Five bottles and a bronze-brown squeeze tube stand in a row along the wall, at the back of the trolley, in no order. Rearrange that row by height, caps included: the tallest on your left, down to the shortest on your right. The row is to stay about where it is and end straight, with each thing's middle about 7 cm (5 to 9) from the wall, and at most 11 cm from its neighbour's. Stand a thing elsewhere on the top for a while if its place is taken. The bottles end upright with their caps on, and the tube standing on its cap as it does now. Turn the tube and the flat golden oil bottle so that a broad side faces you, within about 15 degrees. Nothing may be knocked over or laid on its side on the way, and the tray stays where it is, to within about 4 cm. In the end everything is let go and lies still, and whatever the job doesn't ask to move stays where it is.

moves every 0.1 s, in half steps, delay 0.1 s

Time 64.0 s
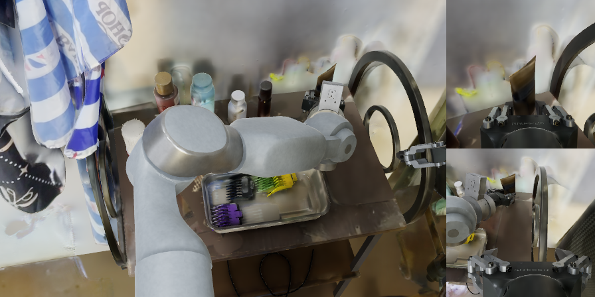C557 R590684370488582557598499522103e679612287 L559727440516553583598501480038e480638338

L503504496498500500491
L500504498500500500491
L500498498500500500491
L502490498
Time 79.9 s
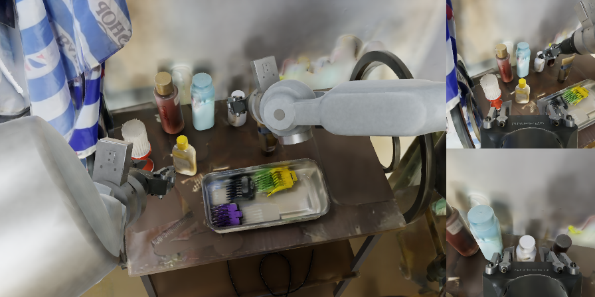C557 R510714425479572566595499531045e606626349 L470685364517569570597501476048e469550270

R493524521
R496520514
R499516510
R495514509e494520501
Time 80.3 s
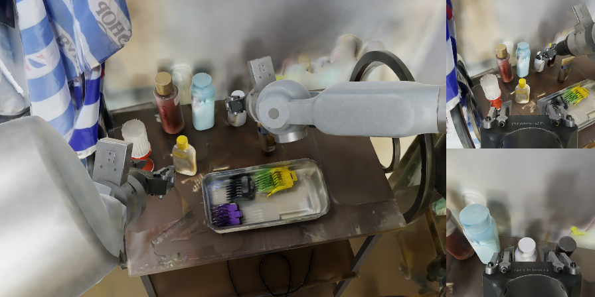C557 R509718429480572566595499530045e603630350 L470685364517569570597501476048e469550270

R497512506500502500491e498518502
R498508500500502502491
R496500499500500502482
R498500498500500500482
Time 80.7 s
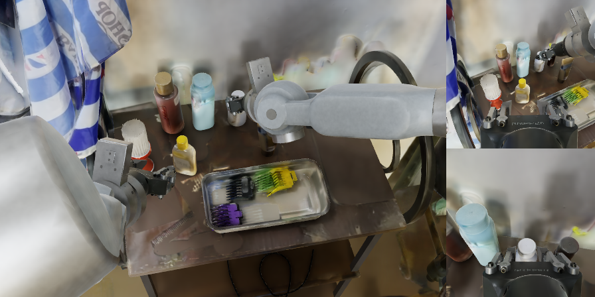C557 R509720430480572567595499530038e602632350 L470685364517569570597501476048e469550270

R500500498500500500482
R498500498500500500482
R498500498500498500491
R498500498500498500491
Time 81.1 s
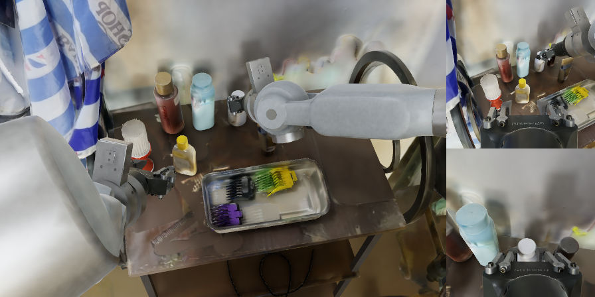C557 R508720430480572567595499530032e602632350 L470685364516569570597501476048e469550270

R500494500500500500491
R502486500
R502476498
R501470496
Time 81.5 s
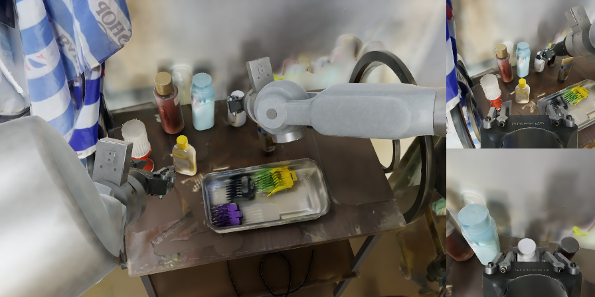C557 R508720429480572567595499530032e602632350 L470685364516569570597501476048e469550270

R500480498
R498490500
hold
hold
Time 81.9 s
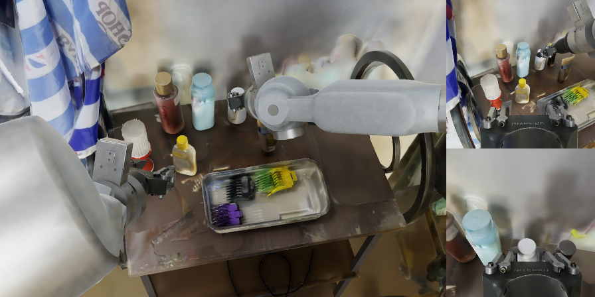C557 R508716429480572567595499530032e604629349 L470685364516569570597501476048e469550270

R508478487500504500490
R516458472500508498490
R536442460502516500490
R557438453500524500490
R567456465500524500490
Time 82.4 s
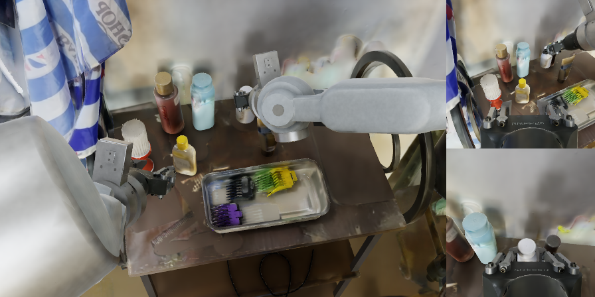C557 R515709423488572568598498520032e607625349 L470685364516569570597501476048e469550270

R564468478502522502490e541496494
R569482483500522500490e537502493
R568492489500524502490
R569496497500524502490
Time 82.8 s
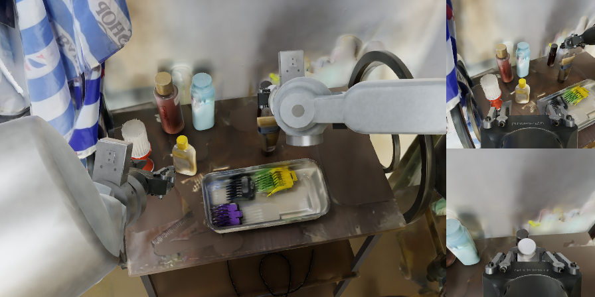C557 R529703419500572570600498503032e615623347 L470685364516569570597501476048e469550270

R568498501500524500490
R567504511500524500490
R566512517500524500490e508488497
R572518522500524500490e506486497
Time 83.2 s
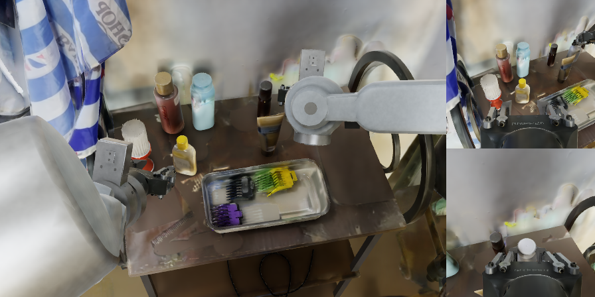C557 R542703419511572568599499485032e619623347 L470685364516569570597501476048e469550270

R566520533502522498490
R561526541502522500490
R557532540500522500490
R549538543498518500490
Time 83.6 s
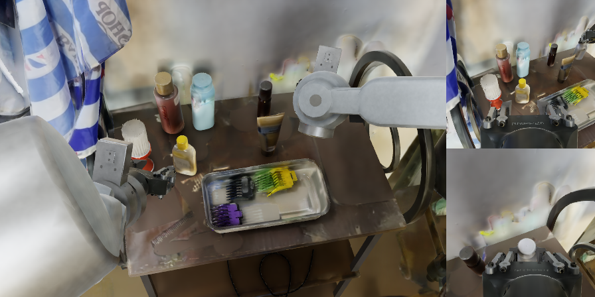C557 R554708425521572566596499470032e620624347 L470685364516569570597501476048e469550270

R542542550500516498490
R525532536500510498490
R517530526
R510530530e490508503
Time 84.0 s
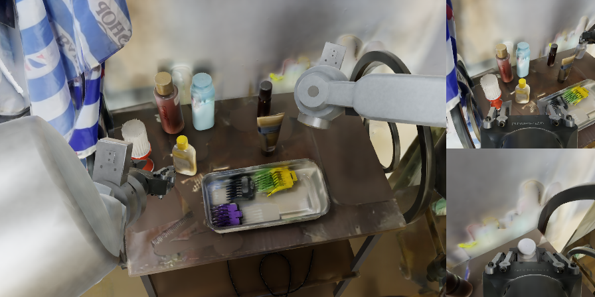C557 R561715433527572564593498462032e618628347 L470685364516569570597501476048e469550270

R511530522e490506503
R508518513
R501510506
R500508502
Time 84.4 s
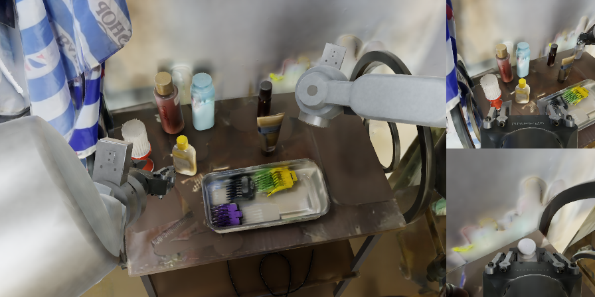C557 R562719436528572564592498462032e616630348 L470685364516569570597501476048e469550270

R500506500500498500514
R502504502500498500513
R502502500500500500510
hold
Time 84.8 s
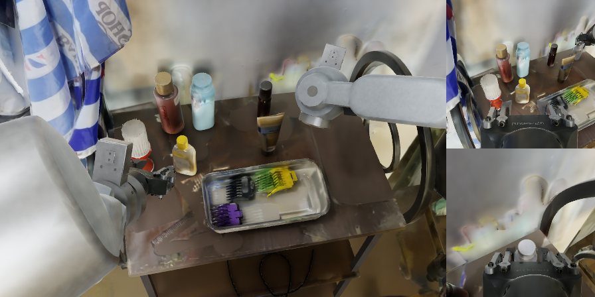C557 R562719436527572564593499462042e616630348 L470685364516569570597501476048e469550270

hold
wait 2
R494482483
R486464466
R473436446
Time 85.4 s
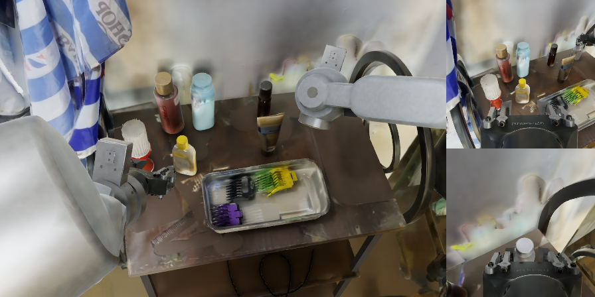C557 R563719435528572564592498462043e616630348 L470685364516569570597501476048e469550270

R468420435
R466418435
R468426439
R481456465
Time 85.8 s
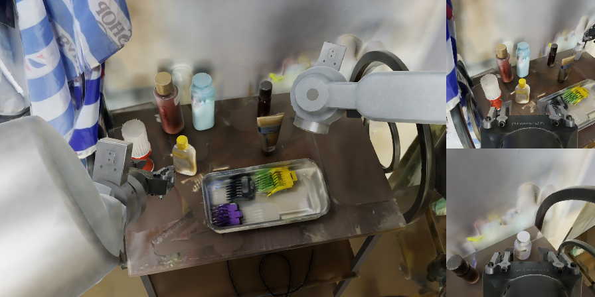C557 R557704422528572563592498461043e618621346 L470685364516569570597501476048e469550270

R489482490
hold
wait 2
R463498503500484500500e496502501
R381496502502450500500e483510506
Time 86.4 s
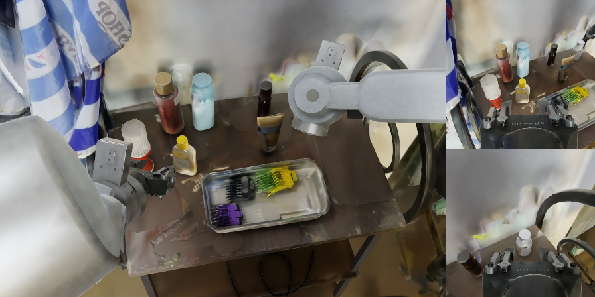C557 R554700419526572564593498464043e618618346 L470685364516569570597501476048e469550270

R316496485500424500500e473516508
R341502466498436500500e475514507
R426502478498472502500e487506504
R483502492498494502500
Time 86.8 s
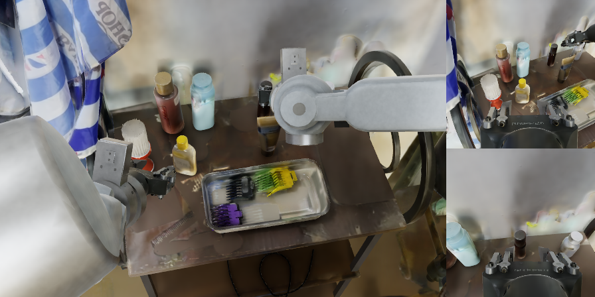C557 R528700417500572570600498502043e614620347 L470685364516569570597501476048e469550270

hold
hold
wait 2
R497518520
R495538538
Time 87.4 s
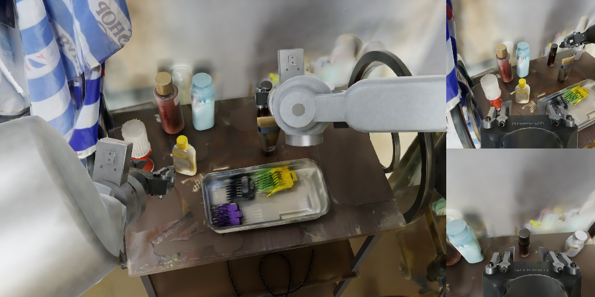C557 R526700417497572569600499505043e614621347 L470685364516569570597501476048e469550270

R499554550
R499556550502500498500
R501540538
R500536530
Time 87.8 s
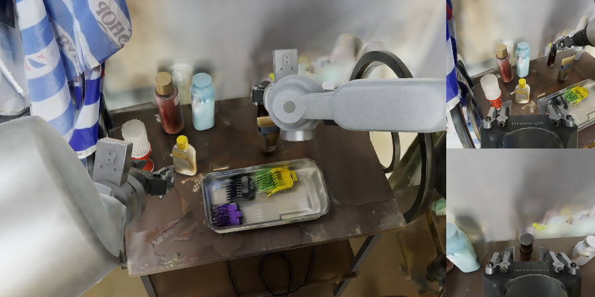C557 R525708425497572570600499505043e611625348 L470685364516569570597501476048e469550270

R498530532
R501528524
R501522520
R500518518
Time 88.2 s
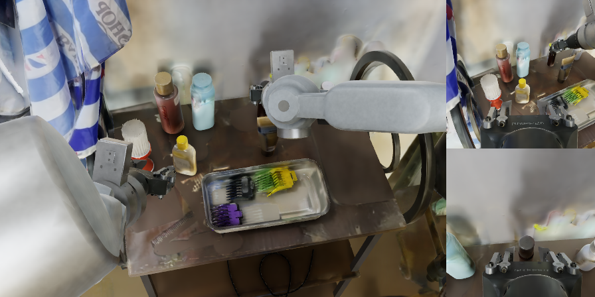C557 R525714431497571570600499505043e608629349 L470685364516569570597501476048e469550270

R500514512
R501506504500502498491
R498502500500500500491
R498502500500500500482
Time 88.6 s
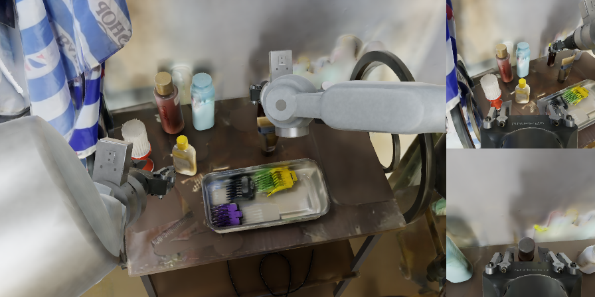C557 R525716433498571570600499505039e606631349 L470685364516569570597501476048e469550270

R500502500500500500482
R502502500500500500482
R500500500500500500483
R500500500500500500491
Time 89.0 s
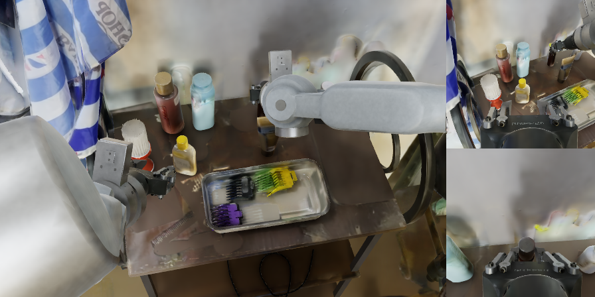C557 R525716433497572570600499505028e606631349 L470685364516569570597501476048e469550270

R500500500500500500491
R500494500500500500491
R500486500
R500476498
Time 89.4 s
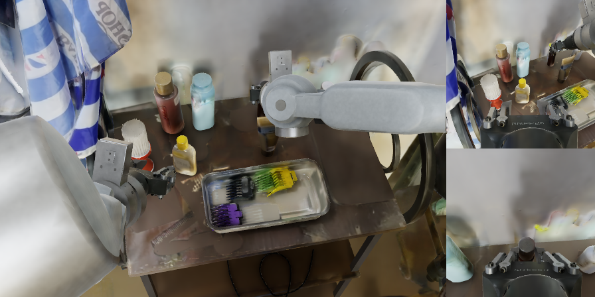C557 R525716433497572570600499505028e606630349 L470685364516569570597501476048e469550270

R499468496
R498474498
R498486500
R500494500
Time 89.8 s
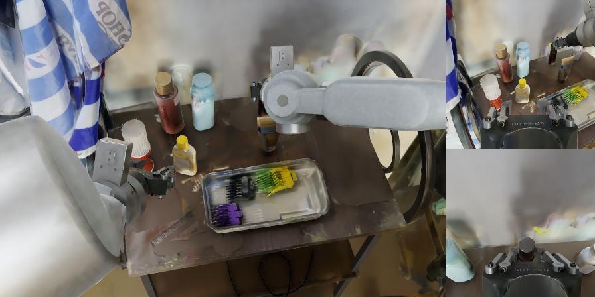C557 R525713432498572570600499505028e607629349 L470685364516569570597501476048e469550270

R500494502
R500494502
R498494502
hold
hold
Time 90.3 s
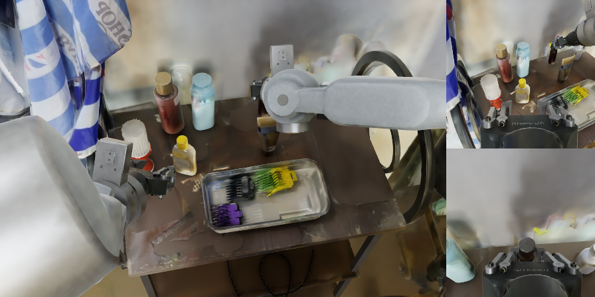C557 R525712432497572570600499505028e608628349 L470685364516569570597501476048e469550270

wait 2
R518496502500504500490
R536494503500508498490
R557494508500516500490
R568498507500522500490
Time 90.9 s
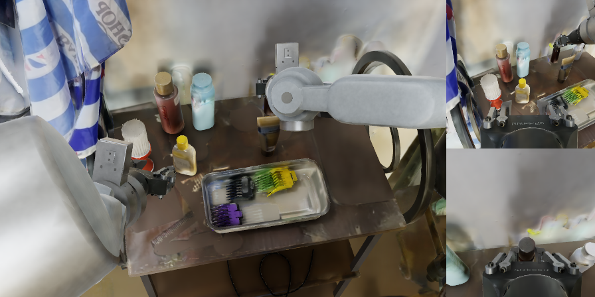C557 R530711433501572570600498501028e609628349 L470685364516569570597501476048e469550270

R552500505500516500490
R542504504500514500490
R550506505498516500490
R544518504498514500490
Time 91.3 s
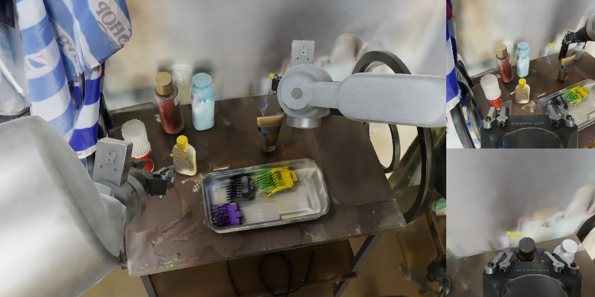C557 R540711434509572569599498488028e613628348 L470685364516569570597501476048e469550270

R532526504500510500490
R516528500
R510522501
R504514503
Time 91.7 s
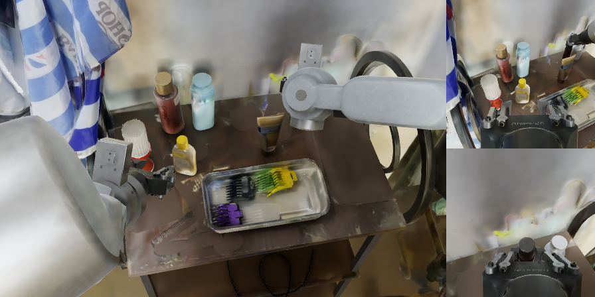C557 R545715434513572568599498483028e614630348 L470685364516569570597501476048e469550270

R502510502
R502508500500500500514
R500504500500500500512
R500504500500500500510
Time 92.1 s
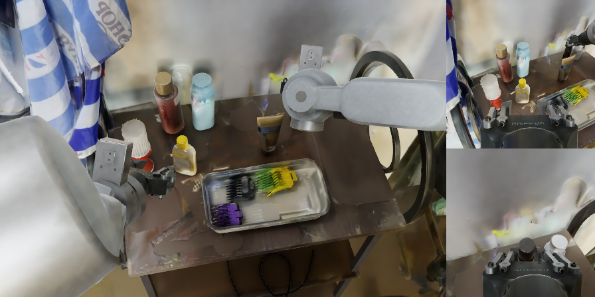C557 R545716434513572568598498483033e614630348 L470685364516569570597501476048e469550270

R502504498
R502504498
R500504500
hold
R498488484
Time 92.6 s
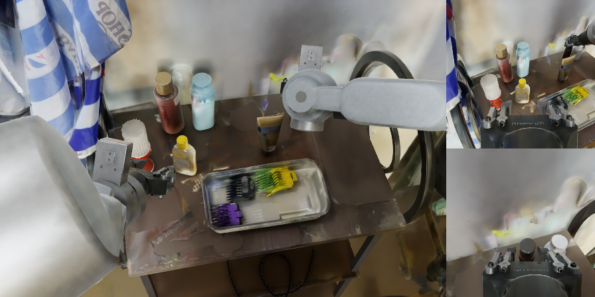C557 R545716434513572568598498483039e614630348 L470685364516569570597501476048e469550270

R496470469
R491448448
R491436436e521448491
R490438422500498502525e524444487
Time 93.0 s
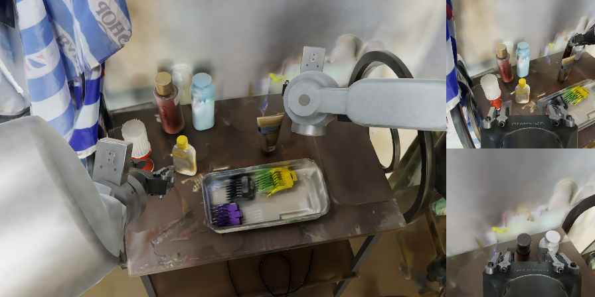C557 R545710427514572568598498482039e616626347 L470685364516569570597501476048e469550270

R495440417502496500525
R499460421504492501518
R497474433504490501505
R501486446504490499500e514464488
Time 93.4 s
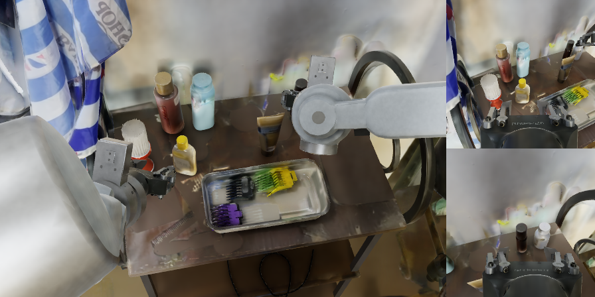C557 R545701414512571569599499484063e621618345 L470685364516569570597501476048e469550270

R500488458504492499500e506460489
R501492476502494498500
R498498482502494498500
R501502480504494499500
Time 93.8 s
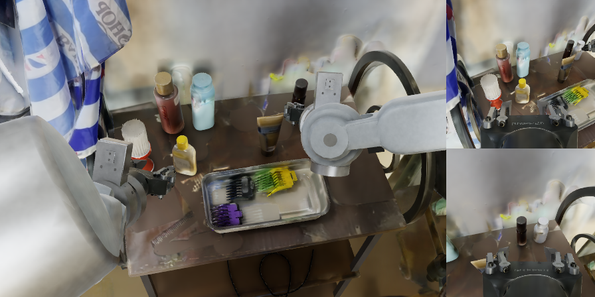C557 R545699405509569572599498489064e623612343 L470685364516569570597501476048e469550270

R499504478504494501500e499476494
R501504480502494500500e497472494
R500498486502494498500
R498500486
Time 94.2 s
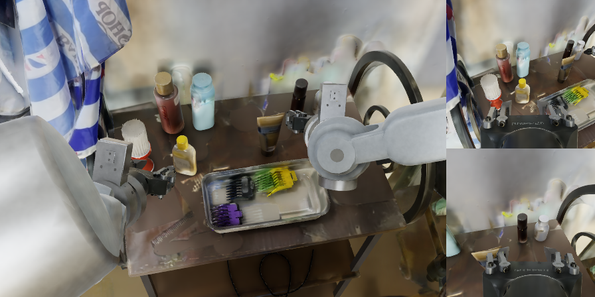C557 R545700402506568573600499493064e623610343 L470685364516569570597501476048e469550270

R498500488502496500500
R498500488
R500502488502496498500e492482497
R499500494e492482497
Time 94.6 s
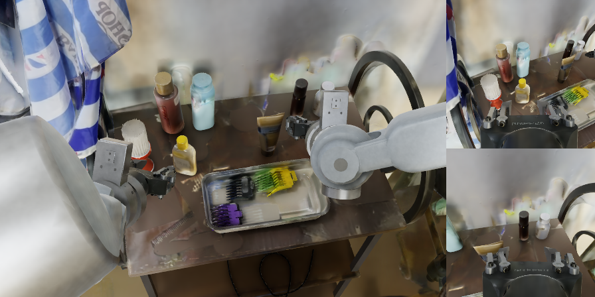C557 R545700400504567574600499495064e623609342 L470685364516569570597501476048e469550270

hold
hold
hold
R492508497502496500500e495506503
R475534493510486499500e482524514
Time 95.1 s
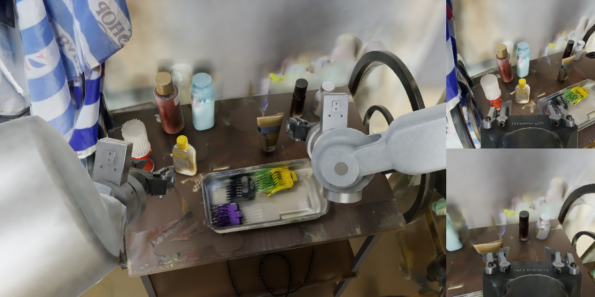C557 R545700399504566575600498496064e622607342 L470685364516569570597501476048e469550270

R450566479516476498500e465548523
R434590453516468498500e454564528
R429584442512466502500e457560522
R452562449506476503500e472542514
